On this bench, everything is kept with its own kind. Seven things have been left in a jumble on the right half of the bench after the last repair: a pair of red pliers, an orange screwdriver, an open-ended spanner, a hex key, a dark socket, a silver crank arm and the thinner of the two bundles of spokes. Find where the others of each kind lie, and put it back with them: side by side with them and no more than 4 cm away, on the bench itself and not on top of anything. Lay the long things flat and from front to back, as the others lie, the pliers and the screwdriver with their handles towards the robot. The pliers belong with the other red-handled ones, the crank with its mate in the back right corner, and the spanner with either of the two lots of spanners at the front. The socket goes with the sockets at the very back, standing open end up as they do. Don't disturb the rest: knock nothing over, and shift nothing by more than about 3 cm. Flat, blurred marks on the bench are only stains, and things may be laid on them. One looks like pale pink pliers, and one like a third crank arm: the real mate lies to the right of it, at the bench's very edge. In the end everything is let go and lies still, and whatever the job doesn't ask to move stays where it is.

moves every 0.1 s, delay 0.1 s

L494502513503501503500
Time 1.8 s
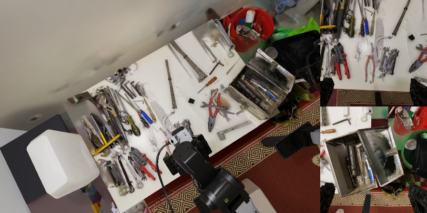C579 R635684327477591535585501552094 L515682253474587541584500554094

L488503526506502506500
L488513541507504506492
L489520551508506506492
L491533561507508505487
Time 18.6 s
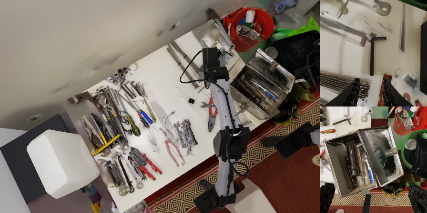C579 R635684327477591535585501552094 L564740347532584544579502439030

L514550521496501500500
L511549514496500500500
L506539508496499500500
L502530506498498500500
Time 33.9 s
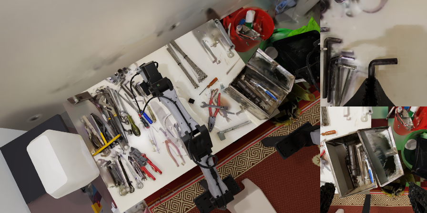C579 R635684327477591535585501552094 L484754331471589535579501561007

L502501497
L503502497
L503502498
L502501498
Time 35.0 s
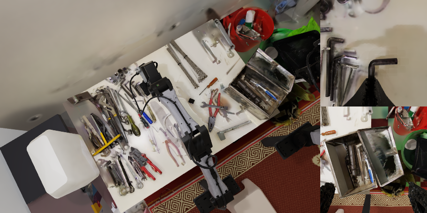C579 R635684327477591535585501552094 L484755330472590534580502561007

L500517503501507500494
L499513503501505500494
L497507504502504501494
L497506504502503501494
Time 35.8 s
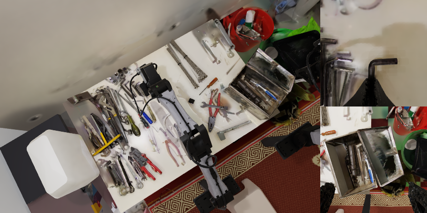C579 R635684327477591535585501552094 L484757331474589536582501557007

L499505501
L500505500
L501506499
L501505499
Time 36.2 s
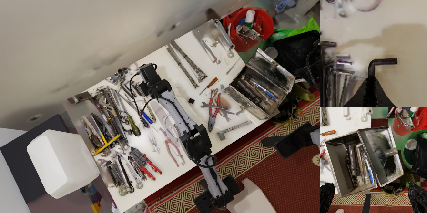C579 R635684327477591535585501552094 L484758331474589537583502556007

L501503500
hold
L500502500
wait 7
L500501500500500500514
L500501500500500500513
L500501500500500500510
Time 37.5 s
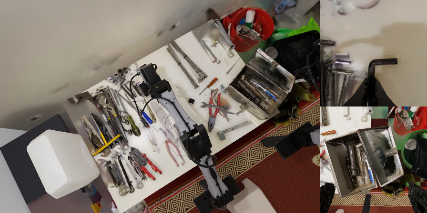C579 R635684327477591535585501552094 L484758331474589537583502556019

hold
L503475496
L506448491
L510431489500499499500
L513416489502498500500
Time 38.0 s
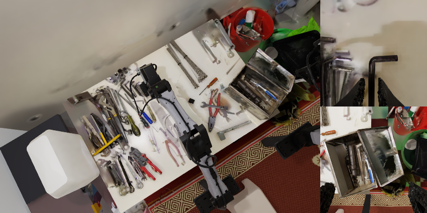C579 R635684327477591535585501552094 L484756330475591534583502556019

L541424472497489490507
L570439453490481479507
L590459444484473470518
L604478443479469465514
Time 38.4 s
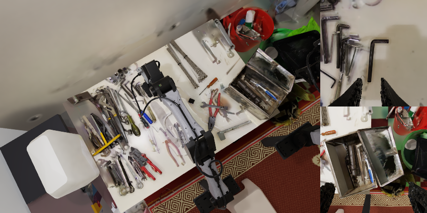C579 R635684327477591535585501552094 L495740322482594528575495566032

L598484456482470468521
L587480466485470473514
L572483472487474480514
L562487475489479484507
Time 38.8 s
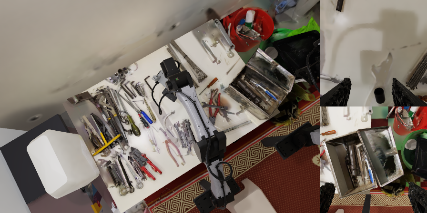C579 R635684327477591535585501552094 L520741316504599512554488583055

L552496472488485488506
L545503469486490490500
L531497475490494494500
L520488481494496497500
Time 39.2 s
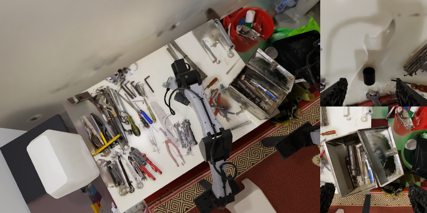C579 R635684327477591535585501552094 L532747311513599501544493590061

L513482485497497498500
L511480486498497499500
L511480486498498499500
L510479487
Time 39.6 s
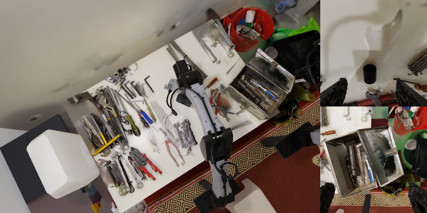C579 R635684327477591535585501552094 L533748309514599500542494591061

L509479491
L507484493
L505492494
L502501495
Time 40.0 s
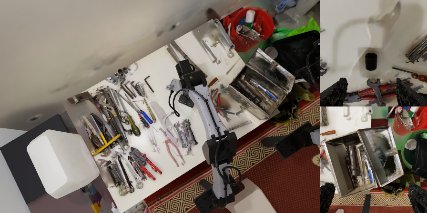C579 R635684327477591535585501552094 L535741308514599501541493591061

L500504497
L500504499
L499503500
L499503501
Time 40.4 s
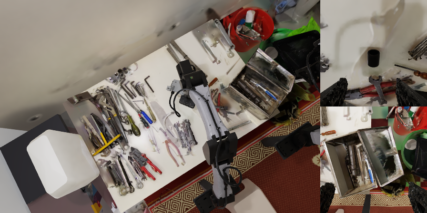C579 R635684327477591535585501552094 L536742307515599499541494591061

L499503501
L499503501
L499502501
L499502501
L499502501
L499502501
L499502501
L499502501
L498511514506500502500
L497520527512500504500
L500530524510500503500
L504532520508500502500
L505529514506500502500
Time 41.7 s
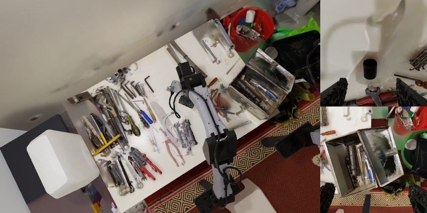C579 R635684327477591535585501552094 L536750309514599503542492591061

L505530508503500501500
L505525498499500500500
L505521491495499499500
L504516492496499499500
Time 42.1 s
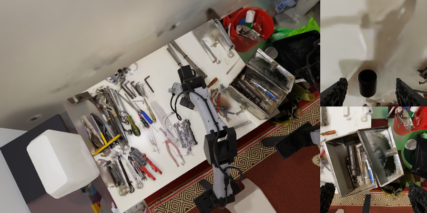C579 R635684327477591535585501552094 L538757308514599502542492590061

L503512496497499499500
L503510498
L502509500
L502509500
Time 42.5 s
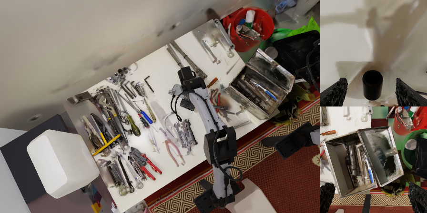C579 R635684327477591535585501552094 L538757307515599500541494591061

L502509500
L502509500
L502507500
L502504501
L501503501
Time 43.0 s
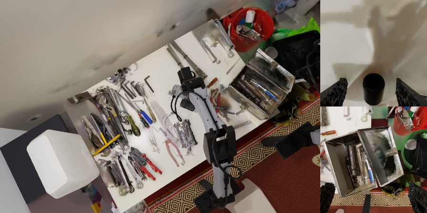C579 R635684327477591535585501552094 L538759307515599499541495591061

L501503501
L501503501
L501503501
L501503501
L501503501
L501503501
L502503501
L501503501
L501503501500501500460
L501503501500501500460
L501502501500501500460
L501502501501501500477
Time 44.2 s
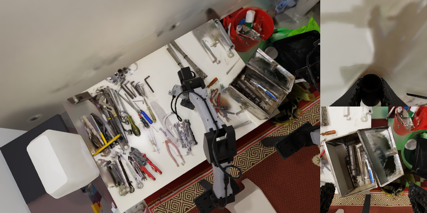C579 R635684327477591535585501552094 L538759307515599499541495591023

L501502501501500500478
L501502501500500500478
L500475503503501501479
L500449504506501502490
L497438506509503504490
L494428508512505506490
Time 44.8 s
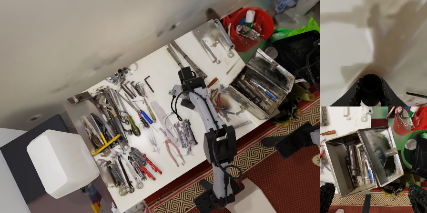C579 R635684327477591535585501552094 L539757307515599499542495591023

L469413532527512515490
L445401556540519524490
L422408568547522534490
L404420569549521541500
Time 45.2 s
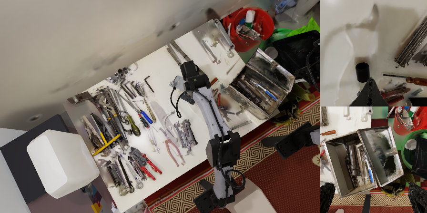C579 R635684327477591535585501552094 L533742319506597523556478580000

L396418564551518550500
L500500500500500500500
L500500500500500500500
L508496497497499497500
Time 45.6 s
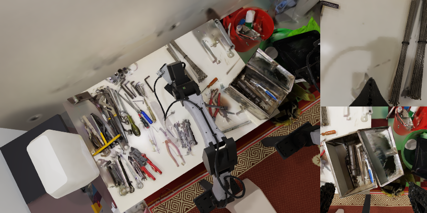C579 R635684327477591535585501552094 L520740327494591540566473570000

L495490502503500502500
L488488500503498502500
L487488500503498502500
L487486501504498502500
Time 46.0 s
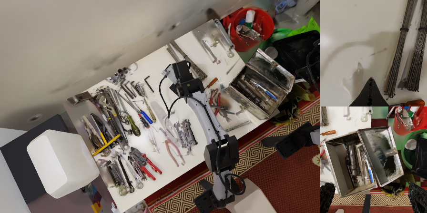C579 R635684327477591535585501552094 L522741327496592540567473569000

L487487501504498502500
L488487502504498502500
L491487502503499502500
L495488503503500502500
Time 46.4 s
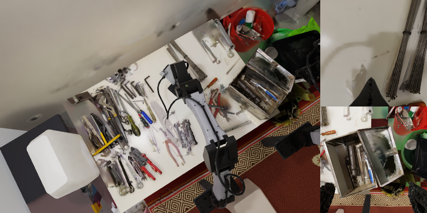C579 R635684327477591535585501552094 L520741327495592540566473570000

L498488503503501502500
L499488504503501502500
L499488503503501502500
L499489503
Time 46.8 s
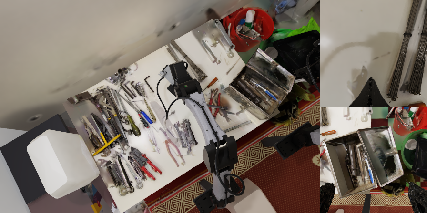C579 R635684327477591535585501552094 L519741327495591540566473570000

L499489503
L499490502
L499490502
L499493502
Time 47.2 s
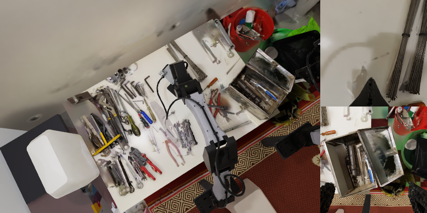C579 R635684327477591535585501552094 L519739327494591542567473569000

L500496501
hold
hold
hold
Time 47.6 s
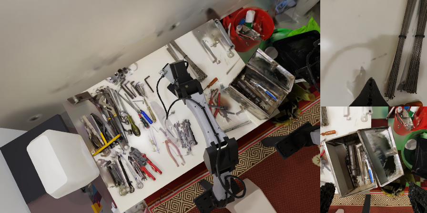C579 R635684327477591535585501552094 L519738327494590543567472569000

L511507480489497493514
L522514459480494486509
L529514448473492480519
L535515442470490476511
L535510447471488476526
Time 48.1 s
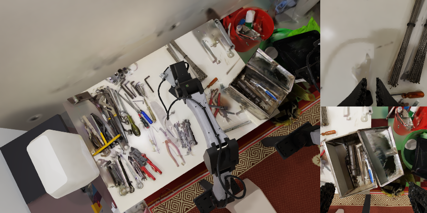C579 R635684327477591535585501552094 L523736319501595530562476575021

L535513450470487476519
L532519455470488477524
L529526460471490479515
L523532472476492483515
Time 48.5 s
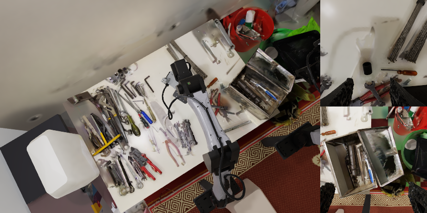C579 R635684327477591535585501552094 L529731312512598518552478583054

L517532483482494487508
L513528488487495490500
L512526488488496491500
L511525487488496491500
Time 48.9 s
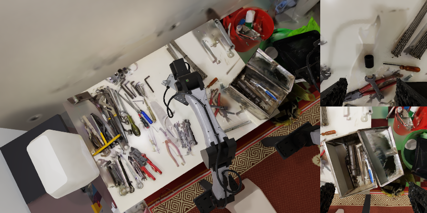C579 R635684327477591535585501552094 L530733311516598514549480585061

L511526487488497492500
L511526487488497492500
L510526486488497492500
L509524487489497493500
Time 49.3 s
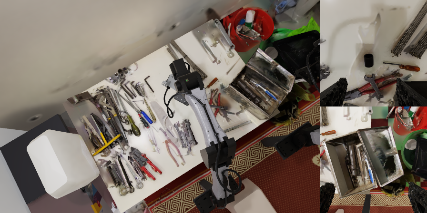C579 R635684327477591535585501552094 L531735311519598511547481586061

L507516490492498495500
L505508493495499497500
L503503495
L501502497
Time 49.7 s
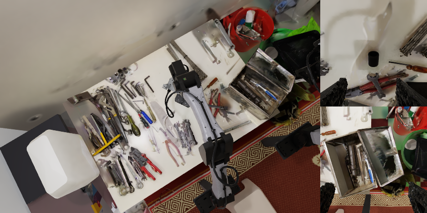C579 R635684327477591535585501552094 L533739308523597505545485588061

L500502498
L500502499
L500502499
hold
L500502499
L500502499
hold
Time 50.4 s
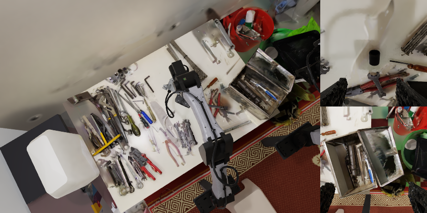C579 R635684327477591535585501552094 L533739308523597504545485588061

hold
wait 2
L499507512505500502500
L499514524509500504500
L505523525509500503500
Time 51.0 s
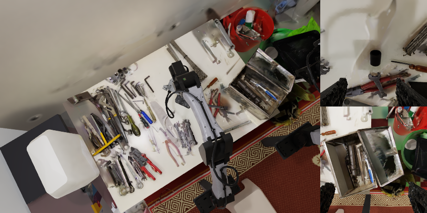C579 R635684327477591535585501552094 L533742308523597504545486588061

L508526525508500503500
L513529519505501502500
L514529516504502501500
L510527512504501501500
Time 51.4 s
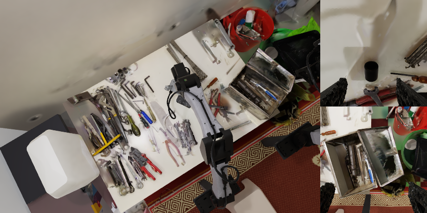C579 R635684327477591535585501552094 L537751310523597505546484588061

L506524509503500501500
L506518502500500500500
L507513496497500499500
L506508497
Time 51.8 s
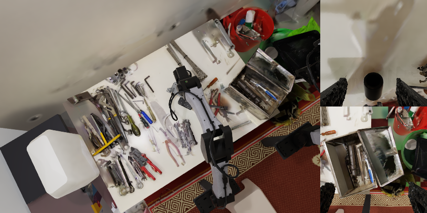C579 R635684327477591535585501552094 L538758309524597502546487588061

L505504500
L505503500
L505503500
L505503500
L505503500
L505503500
L505503500
L505503500
L505503500
L505503500
L505503500
L505503500
L502502500500500500460
L500502499500500500460
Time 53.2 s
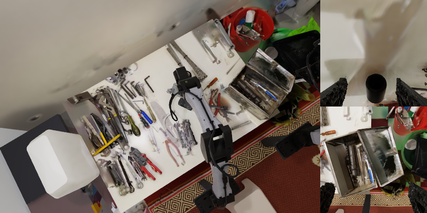C579 R635684327477591535585501552094 L539758308524597501545488588044

L500501502501500500460
L499499504502500500477
L499499504502500500478
L499499504502500500479
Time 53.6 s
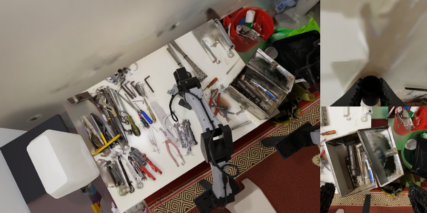C579 R635684327477591535585501552094 L539759307524597500545489588023

L499499504502500500479
L499499504
L499499504
L499499504
L499499504
L499499504
L499499504
L499499504
L499499504
L500499503
L500499503
L499499502
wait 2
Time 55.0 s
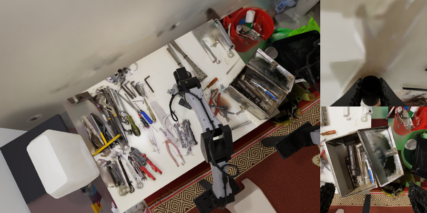C579 R635684327477591535585501552094 L539759308525597501545487588023

L498474503503501502490
L497449506506501503490
L495436506509502505490
L494428503511504506490
L471421522523511516490
L446414547537517526490
